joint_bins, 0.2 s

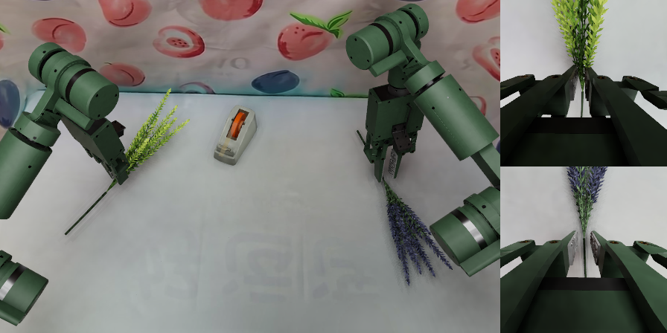R joints 162 -107 63 34 25 -119 22, 472 -280 40, -25 -8 -96, -16 99 -4, 22. L joints -135 -94 129 -78 -27 114 0, 514 258 53, 0 -3 -100, -69 -72 2, 11. Camera 59 38 921, 46 -5 -89, -10 -99 0

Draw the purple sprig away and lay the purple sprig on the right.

127 128 128 131 128 127 129 70 130 136 132 118 123 130 150 0
